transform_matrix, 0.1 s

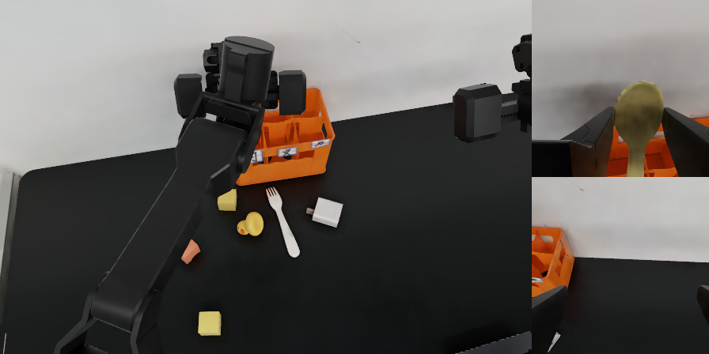R 353 -305 328, 76 -2 -65, -2 -100 0, 85. L 530 -3 261, 86 -22 -45, -23 -97 2, 29. Camera 81 79 740, 48 -13 -87, -26 -97 0
right matrix: 0.648 -0.017 0.762 0.353 -0.008 -1.000 -0.016 -0.305 0.762 0.004 -0.648 0.328; gripper: 0.085
left matrix: 0.445 -0.234 0.864 0.530 -0.088 -0.972 -0.217 -0.003 0.891 0.021 -0.454 0.261; gripper: 0.029

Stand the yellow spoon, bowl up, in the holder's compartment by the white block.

right matrix: 0.648 -0.015 0.762 0.353 -0.006 -1.000 -0.014 -0.305 0.762 0.004 -0.648 0.328
left matrix: 0.412 -0.236 0.880 0.527 -0.089 -0.972 -0.219 -0.004 0.907 0.012 -0.421 0.246; gripper: 0.023
